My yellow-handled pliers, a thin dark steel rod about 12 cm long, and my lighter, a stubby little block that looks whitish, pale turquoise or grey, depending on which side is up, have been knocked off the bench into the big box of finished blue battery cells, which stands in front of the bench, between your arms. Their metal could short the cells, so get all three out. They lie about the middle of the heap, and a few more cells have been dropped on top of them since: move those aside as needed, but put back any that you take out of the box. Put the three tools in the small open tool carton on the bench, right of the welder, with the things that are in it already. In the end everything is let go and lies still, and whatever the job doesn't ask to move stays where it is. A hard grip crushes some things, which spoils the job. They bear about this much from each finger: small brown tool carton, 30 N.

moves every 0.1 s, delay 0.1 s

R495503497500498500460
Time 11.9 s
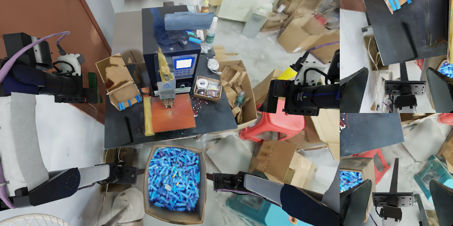C567 R589608297502588547600502492087 L417607309502588547600500495087

R490506493499497500460
R480512485498493499460
R471512479499490498483
R460517470500487498490
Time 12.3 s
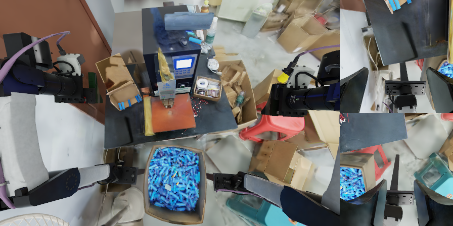C567 R585612295499590543600503497036 L417607309502588547600500495087

R454520466501485498500
R449526462500484498500
R447529462500483498500
R446531462500484498500
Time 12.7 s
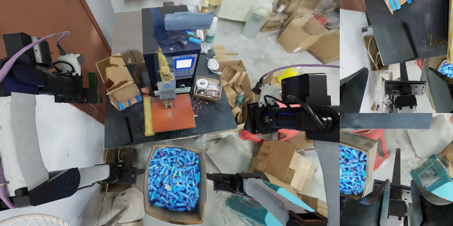C567 R567621283490592539598502521031 L417607309502588547600500495087

R446532463501485499500
R447532465502487500500
R447532466502488501500
R446531467503489502500
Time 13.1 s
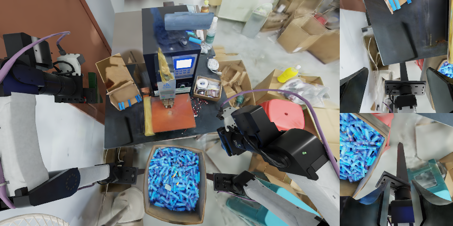C567 R548633268482593532588501548031 L417607309502588547600500495087

R444531468503489503500
R443531469504490504500
R441533470504490504500
R440534471504489504500
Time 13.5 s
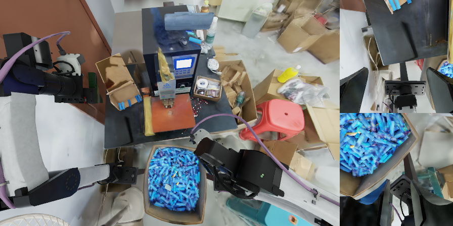C567 R530645254475593527574500567031 L417607309502588547600500495087

R439532472504489505500
R442528475504489506500
R446525477504490507500
R453522480504491507500
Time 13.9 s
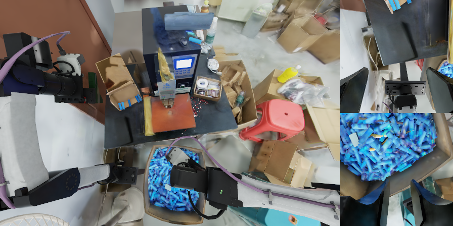C567 R512656243470593522560500580031 L417607309502588547600500495087

R458520482504492506500
R465516486504493505500
R471513489504495504500
R478508493504496504500
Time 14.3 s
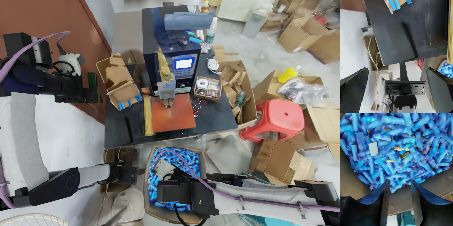C567 R500663235464591520551501586031 L417607309502588547600500495087

R482505495504497504500
R488501499503498503500
R492500501503500501500
R496500503
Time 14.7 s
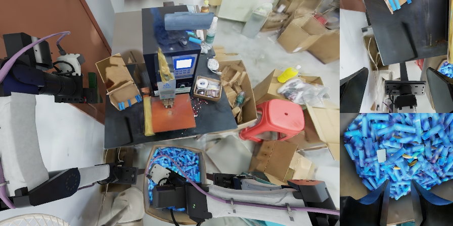C567 R495665233461590520548501588031 L417607309502588547600500495087

R497499503
R497498502
R497497502
R497497502
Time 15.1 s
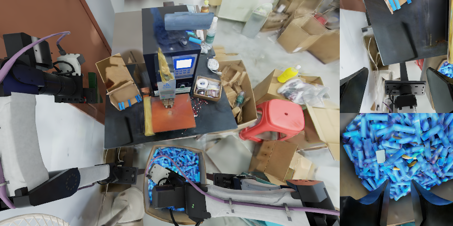C567 R495666233461590521548500588031 L417607309502588547600500495087

R497497502
R497497501
R499498500
hold
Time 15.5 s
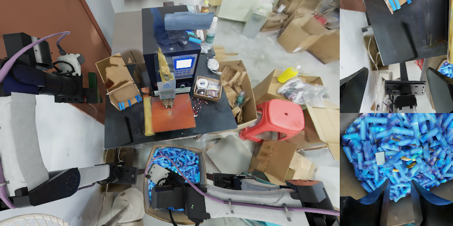C567 R494666234461589522548499588031 L417607309502588547600500495087

hold
hold
R496513494497499495500
R491526488494499490500
R492526487494499490500
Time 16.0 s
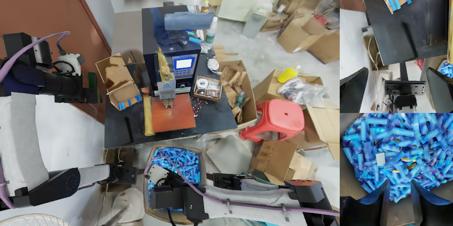C567 R493667234462590522548498588031 L417607309502588547600500495087

R493530482492498489500
R492530479490499488500
R492524482490500490500
R495529480490500488500
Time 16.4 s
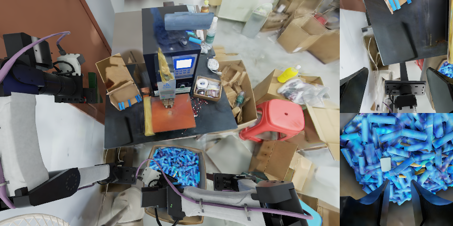C567 R488677230472594518546496589031 L417607309502588547600500495087

R497531479489500486500
R497526480490500488500
R505528485492500490500
R512526490494501493500
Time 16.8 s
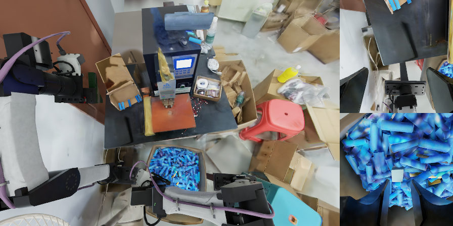C567 R483686226481597512545497589031 L417607309502588547600500495087

R511525492495501495500
R510522494495501496500
R511522494496501497500
R512522494496501497500
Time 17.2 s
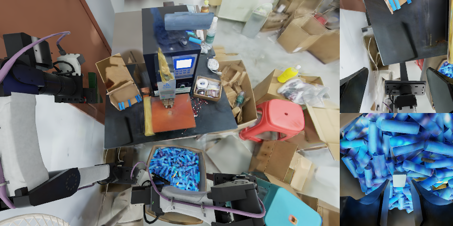C567 R483690226483598511545497589031 L417607309502588547600500495087

R513523495496501496500
R513522495496501496500
R513520495496501496500
R513519495496501496500
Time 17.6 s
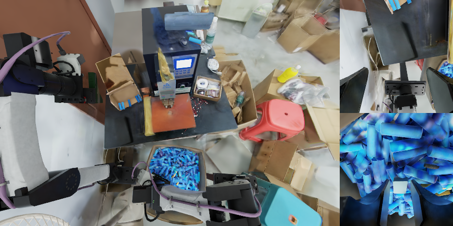C567 R483694226483598511545497589031 L417607309502588547600500495087

R513519495496501496500
R515519495496501496500
R515516495496501495500
R516515495496501495500
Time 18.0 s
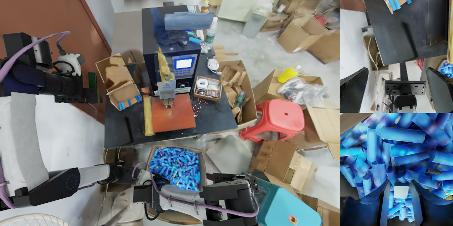C567 R482696226482598511545498589031 L417607309502588547600500495087

R516515495496501495500
R516514495496501495500
R516514495496501495500
R516515495496501495500
R516514495496501495500
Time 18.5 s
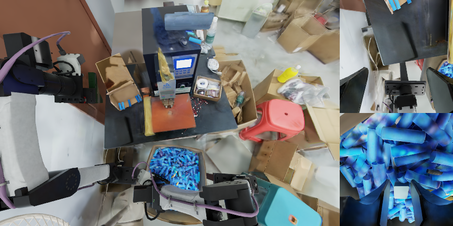C567 R482696226482598511545498589031 L417607309502588547600500495087

R516514495497501495500
R516514496497501495500
R516514496497501495500
R516514496497501495500
R516513495496501495500
R516513495496501495500
R500500500500500500500
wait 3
R505499497498500498500
R510498495497500497500
R515499493496500496500
R518500492495501495500
R518500493496501495500
R518503493496501495500
R517506494496500496500
R516507495496500496500
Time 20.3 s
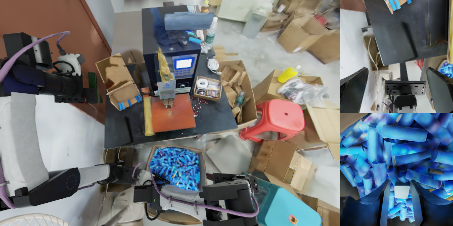C567 R483697225482598510545499589031 L417607309502588547600500495087

R515510495497500496500
R515513495497500495500
R516514496497500495500
R517514496497500495500
R517514495497500495500
R517514495497500495500
R517514496497500494500
R517514496497500494500
R517514496497500495500
R517514495497500495500
R517514495497500494500
R517514496497500494500
R517514496497500495500
R517514496497500495500
R517514496497500494500
R517514495497500494500
R500500500500500500500
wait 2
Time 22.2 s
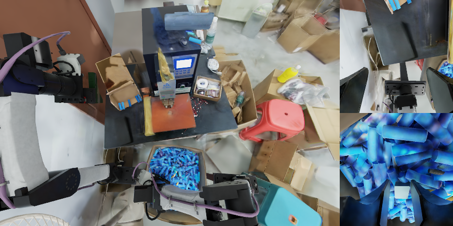C567 R483697225482598510545499589031 L417607309502588547600500495087

hold
hold
hold
hold
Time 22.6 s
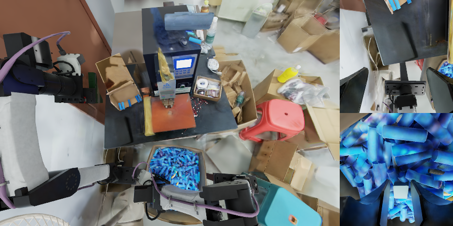C567 R483697225482598510545499589031 L417607309502588547600500495087

hold
R501490499
R501479499
R505479497498500499500
R509479496498500498500
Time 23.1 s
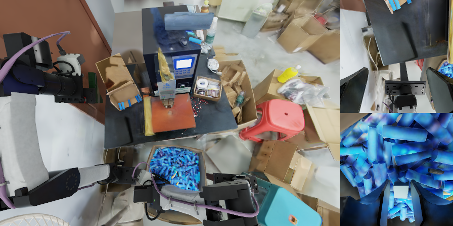C567 R483696225482598510545499589031 L417607309502588547600500495087

R513480495497500497500
R516481493496500496500
R513483494496500497500
R511484495497501498500
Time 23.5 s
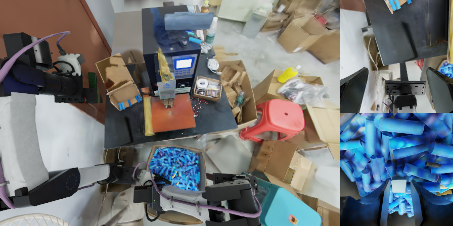C567 R485695225485598510545498589031 L417607309502588547600500495087

R509486495497501499500
R508490496497501499500
R508493496
R508496496
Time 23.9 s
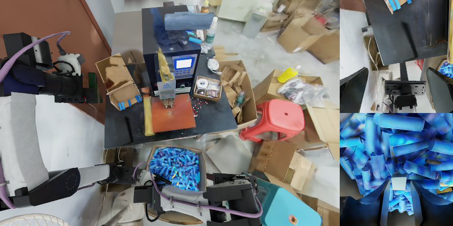C567 R485694225485598509545498589031 L417607309502588547600500495087

R508499496
R508501496
R508504496
R508503497
R509502497
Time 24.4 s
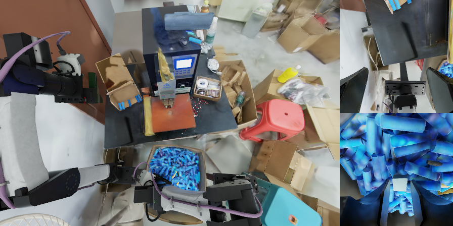C567 R485695224484598509545499589031 L417607309502588547600500495087

R509502497498500498500
R510502497498500498500
R510502497498500498500
R510502497498500497500
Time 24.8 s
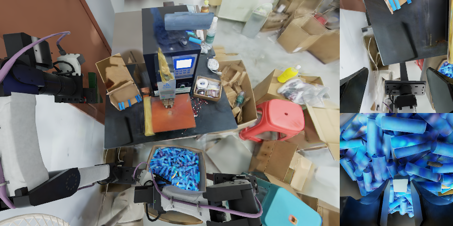C567 R485695224484598509545499589031 L417607309502588547600500495087

R509500497498500497500
R509499498499500497500
R509499499
R508499500
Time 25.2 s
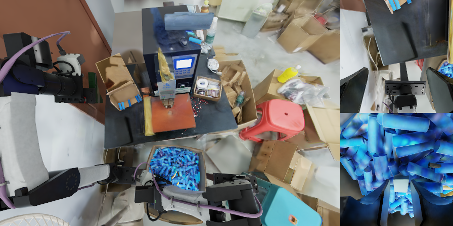C567 R485696224484598507545501589031 L417607309502588547600500495087

R507499501
R506498501
R505498502
R504498503
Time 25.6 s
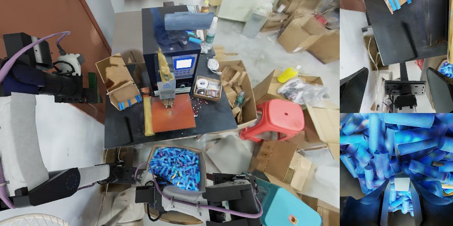C567 R486696222485599505545502589030 L417607309502588547600500495087

R503498503
R502498503
R501499503
R499500503
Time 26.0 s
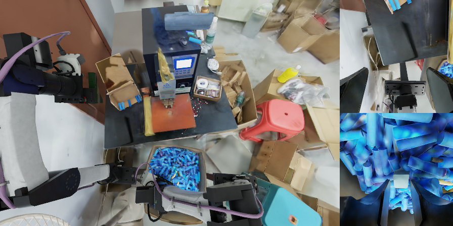C567 R487695222487599505545501589030 L417607309502588547600500495087

R497500502
R494499502
R494500502
R494500502
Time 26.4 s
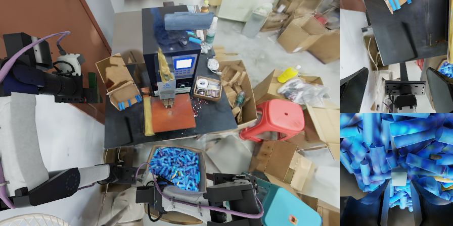C567 R488695223488599506545500589030 L417607309502588547600500495087

R495504500
R496507500
R496510500
R497511500
R496512499
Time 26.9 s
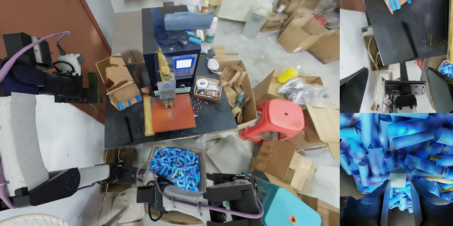C567 R489696223487599506545500589030 L417607309502588547600500495087

R497514498500501502500
R498514498
R499513499
R499511499
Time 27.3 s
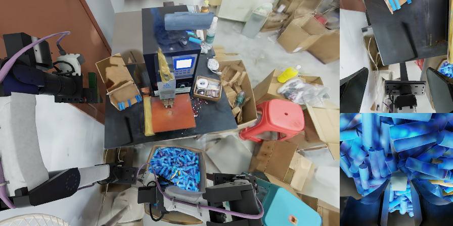C567 R488698223485599507545500589030 L417607309502588547600500495087

R500511499
R500510499
R500510499
R500509499
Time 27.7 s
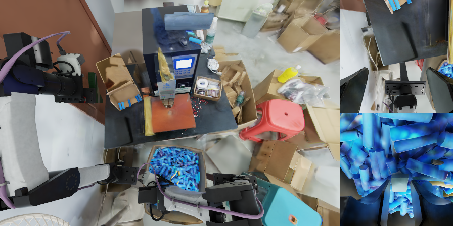C567 R488698223484599507545501589030 L417607309502588547600500495087

R501508499
R501508499
R500506500
R498503500
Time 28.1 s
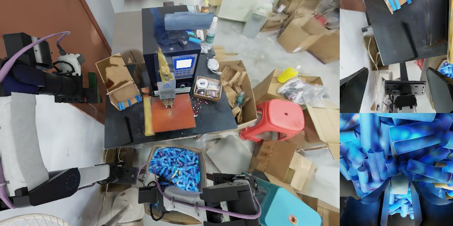C567 R489700222486599507545500589030 L417607309502588547600500495087

R497499500
R498499500
R498499500
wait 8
R499499500500500500470
R499499500500500500470
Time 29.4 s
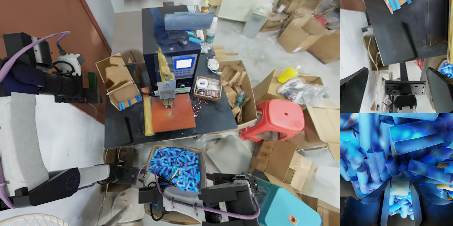C567 R489700222487599507545500589026 L417607309502588547600500495087

R499499500500500500479
R499499500500500500479
R499499500500500500479
R499491500
R499483500
R498467499
R498452499
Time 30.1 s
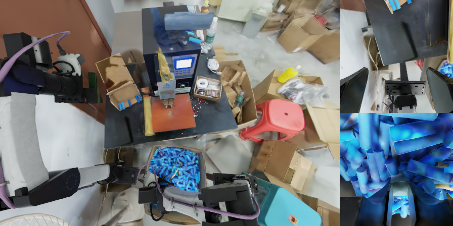C567 R489700222487599507545499589021 L417607309502588547600500495087

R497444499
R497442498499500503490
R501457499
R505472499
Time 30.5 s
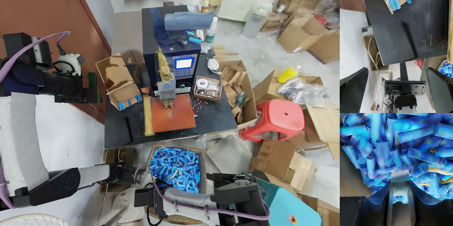C567 R487689222485599507545500589013 L417607309502588547600500495087

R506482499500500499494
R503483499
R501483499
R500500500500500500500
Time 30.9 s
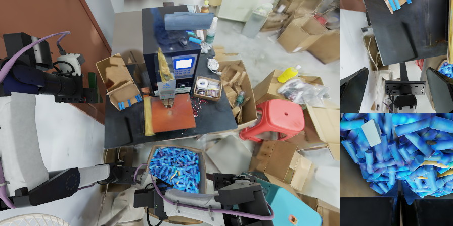C567 R489688222488599507545499589000 L417607309502588547600500495087

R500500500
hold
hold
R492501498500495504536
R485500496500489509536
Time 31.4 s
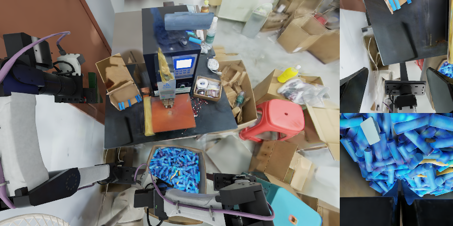C567 R489687222488599507545499589005 L417607309502588547600500495087

R473501493501480516525
R465501491502473522500
R461505489504470525500
R457507487505469527500
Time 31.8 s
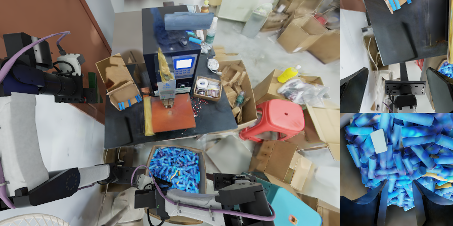C567 R484689222477597506531501595036 L417607309502588547600500495087

R459509488505474524500
R464511489504479521500
R474508492502486515500
R484508493501491509500
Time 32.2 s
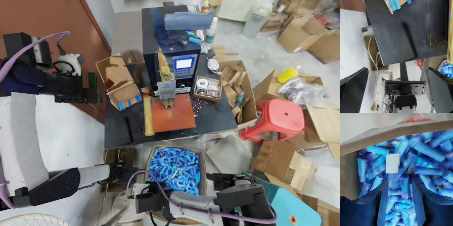C567 R475691220457590503509501600036 L417607309502588547600500495087

R491509494500494505500
R496510494500495502500
R499511494500496501500
R500511494500496500500
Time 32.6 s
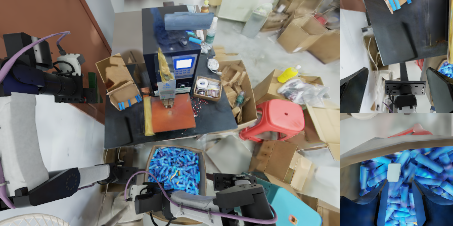C567 R472691220452588503506500600036 L417607309502588547600500495087

R501510494500497500500
R500505496
R499501497
hold
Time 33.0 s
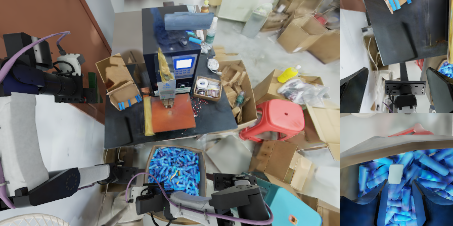C567 R472693219452588502503499600036 L417607309502588547600500495087

hold
hold
hold
R502505496500504502507
R503510493500508505507
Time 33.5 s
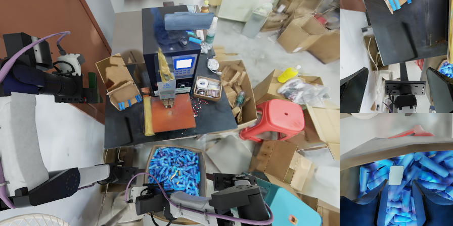C567 R472693219451587502503499600037 L417607309502588547600500495087

R502516494500508505500
R498517499500507505500
R492514505500507504500
R492510506500506504500
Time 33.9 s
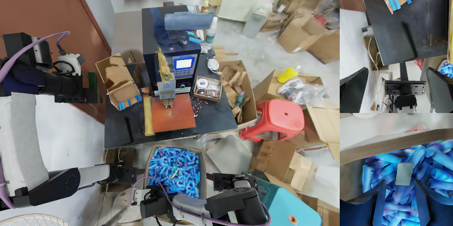C567 R475699216450587502504500600042 L417607309502588547600500495087

R492507506500506504500
R494506505500505503500
R496507506500505502500
R497508506501505502500
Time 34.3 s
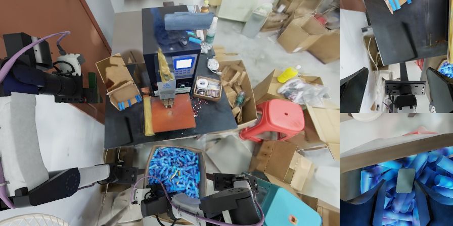C567 R473702215448586502505500600042 L417607309502588547600500495087

R498508506501505501500
R498507506501505501500
R501507507501505500500
R503507507501504499500
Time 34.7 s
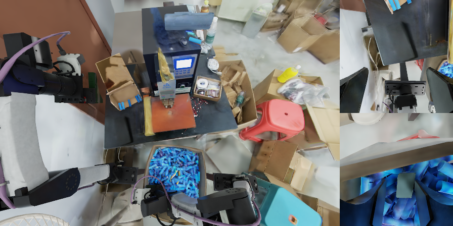C567 R472703215446584502505501600042 L417607309502588547600500495087

R505506507501504498500
R505506507501504497500
R506506507501504497500
R506506507501504497500
R506506506501504497500
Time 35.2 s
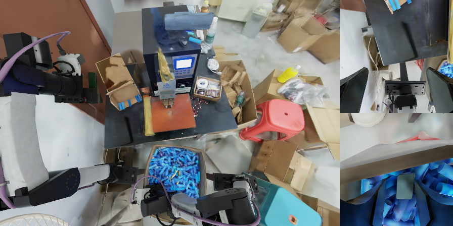C567 R471703215445584502505501600042 L417607309502588547600500495087

R506506506501504497500
R506506505501503497500
R506506505501502497500
R506506505501501497500
